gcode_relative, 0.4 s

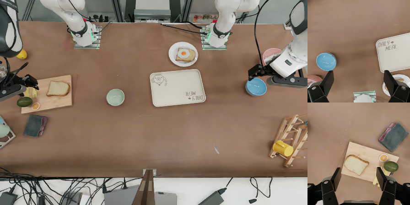R 575 -603 313, -3 0 -100, 47 -88 -2, 72. L 568 488 423, -4 3 -100, -13 -99 -3, 88. Camera 884 8 1035, -33 1 -95, 0 100 1

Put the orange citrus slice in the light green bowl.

T1 G91 G1 X-2.8 Y-31.6 Z-32.8 A0.1 B-0.1 C7.2 S72.2
